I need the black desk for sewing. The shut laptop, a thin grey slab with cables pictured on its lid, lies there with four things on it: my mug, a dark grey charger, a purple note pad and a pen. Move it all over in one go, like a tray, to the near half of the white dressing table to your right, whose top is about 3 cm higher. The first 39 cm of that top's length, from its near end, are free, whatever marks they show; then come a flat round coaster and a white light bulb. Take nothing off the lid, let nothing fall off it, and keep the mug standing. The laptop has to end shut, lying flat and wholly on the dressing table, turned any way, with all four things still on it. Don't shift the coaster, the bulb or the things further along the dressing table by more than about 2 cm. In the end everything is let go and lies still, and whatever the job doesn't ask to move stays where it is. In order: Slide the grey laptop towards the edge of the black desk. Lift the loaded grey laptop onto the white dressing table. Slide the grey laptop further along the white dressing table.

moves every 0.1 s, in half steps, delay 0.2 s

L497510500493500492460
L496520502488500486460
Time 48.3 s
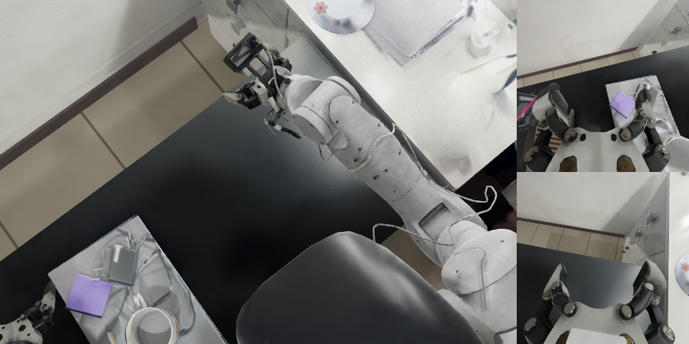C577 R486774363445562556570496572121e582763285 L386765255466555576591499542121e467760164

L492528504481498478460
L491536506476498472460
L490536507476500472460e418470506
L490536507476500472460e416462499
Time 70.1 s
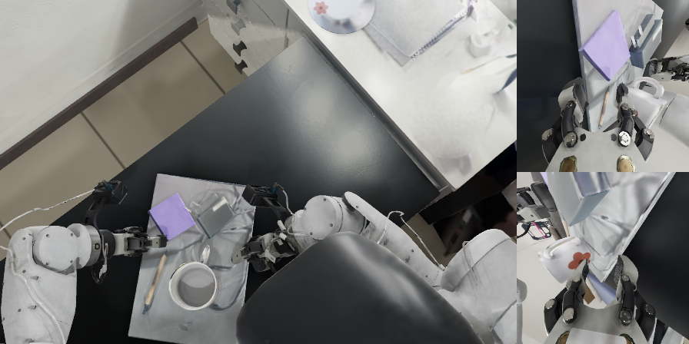C577 R486798273436573475574567508048e595765242 L442803285560578515580440493055e421721205

R502480497498502506500 L558490529507512490500
R501482498498502506500 L558490526506510492500
R497482498500502507500 L553490523506508492500
R500500500500500500500 L500500500500500500500
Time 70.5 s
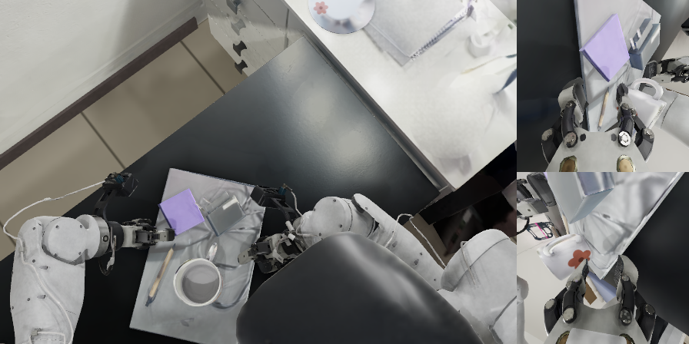C577 R488797272434571475572569506047e597764240 L445803288561578515579440489054e423722208

R500500500 L500500500500500500500
L486506492
hold
L498504499
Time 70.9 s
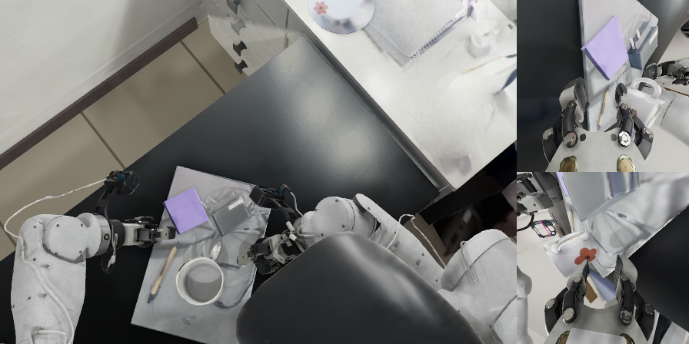C577 R488795271433570475571570506046e598764240 L446802289562577515579440487051e423722208

L498504499
L498504499
L497504498
L498504499
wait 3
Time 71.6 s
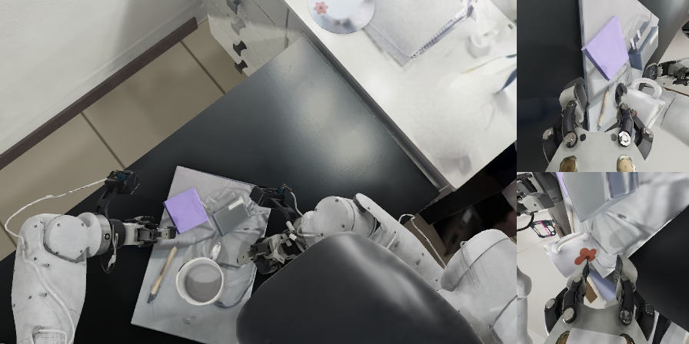C577 R488795272433570475571570506046e598764240 L446802289562577515579440487051e423722208

hold
R518492506502498501490 L477488490498494499490
R535484514503494500490 L456476479500486497490
R547480528505490496480 L442472464500476497483
R547478538506486495485 L448472453498472496488
R535480539507488498490 L465480456498478496492
R528484549508484496500e531494589 L472486451498474496500
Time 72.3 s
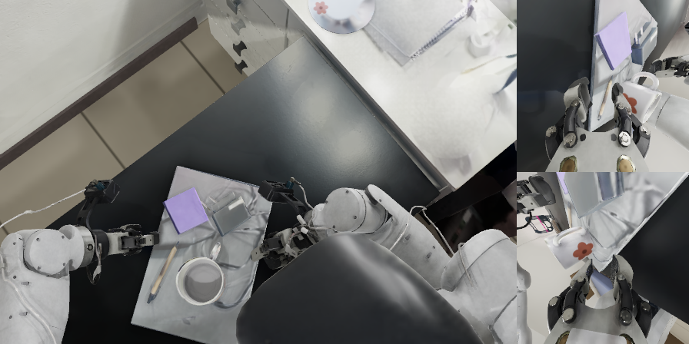C577 R495793274436572472572569511028e602763245 L438798284561577521579438497035e419720200

R528488556509478494500e531490614 L476486442499468494500
R521496549509484494500 L480492450498478496500
R515498546508484496500 L487494450498478496500
R517496553506478495500e510478593 L487490445499470494500
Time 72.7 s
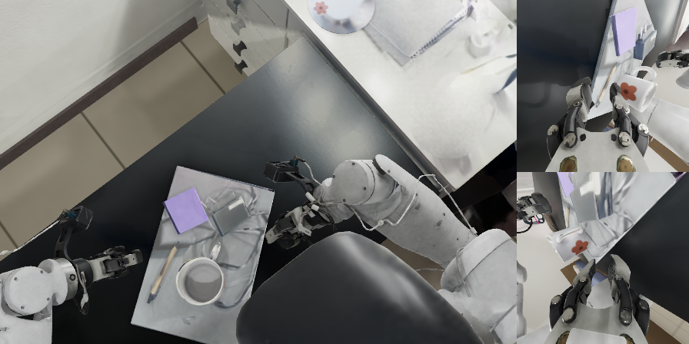C577 R501790283442575468572566523023e607762261 L432796273558575531576436513030e415717183

R512496547506486495500e516474585 L484496448498476496500
R510500550509484494500 L491496448498476496500
R507500550509476494500 L494492442498468496500
R499498567510476493500e482464597 L494496425495464494500
